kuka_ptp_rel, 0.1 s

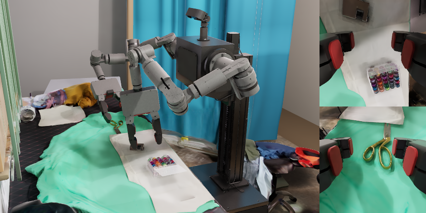R joints -34 40 46 -58 -65 -101 87, 406 -287 47, -14 79 -60, 99 16 -2, 106. L joints -152 -98 144 -82 -61 119 26, 374 158 77, -15 -6 -99, -96 24 13, 106. Camera 856 1679 849, -32 -88 -34, -94 34 0

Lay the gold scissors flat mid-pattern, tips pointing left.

L: PTP_REL {A1 -0.07, A2 1.02, A3 -0.07, A4 -1.61, A5 -0.71, A6 2.01, A7 -3.85}
